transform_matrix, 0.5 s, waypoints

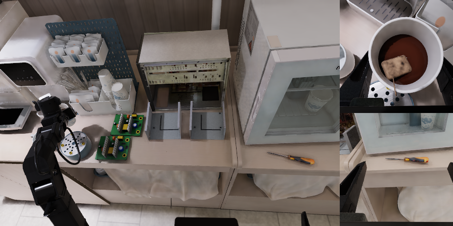R 118 -337 139, 100 -2 5, -1 -100 -8, 101. L 493 551 153, 69 45 -57, 55 -84 0, 67. Camera 0 6 845, 56 12 -82, 4 -99 -12
right matrix: -0.052 -0.014 0.999 0.118 -0.084 -0.996 -0.018 -0.337 0.995 -0.084 0.050 0.139; gripper: 0.101
left matrix: 0.481 0.547 0.685 0.493 0.313 -0.837 0.448 0.551 0.819 -0.001 -0.574 0.153; gripper: 0.067

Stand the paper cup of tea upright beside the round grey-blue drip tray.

left matrix: 0.453 0.635 0.626 0.506 0.370 -0.773 0.516 0.593 0.811 -0.002 -0.584 0.065; gripper: 0.065
